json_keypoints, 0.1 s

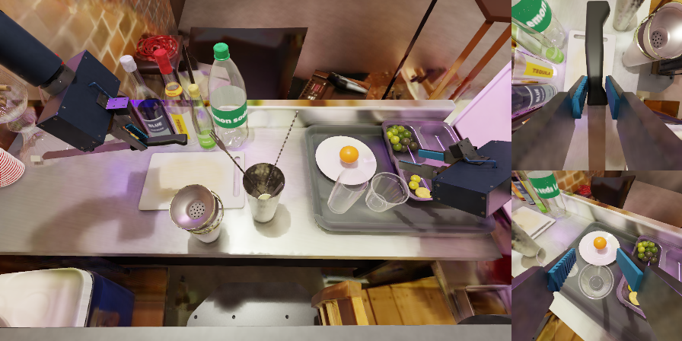R 439 -320 206, 68 39 -62, 50 -87 0, 51. L 481 247 227, 4 -38 -93, -99 -12 1, 22. Base. Head 0 57. Camera 153 3 618, 54 1 -84, -1 -100 -1
{"right": {"points": [356.6, -366.4, 279.8, 420.9, -289.1, 205.4, 456.2, -350.7, 205.6]}, "left": {"points": [476.6, 291.9, 337.9, 460.4, 244.2, 227.0, 501.8, 249.1, 226.7]}, "base": [0.0, 0.0, 0.000], "head": [0.000, 1.001]}

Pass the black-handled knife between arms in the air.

{"right": {"points": [356.5, -366.4, 279.8, 421.2, -289.6, 205.5, 455.8, -350.0, 205.8]}, "left": {"points": [437.0, 269.6, 349.9, 427.0, 215.6, 242.8, 447.0, 216.2, 242.5]}, "head": [-0.001, 0.999]}
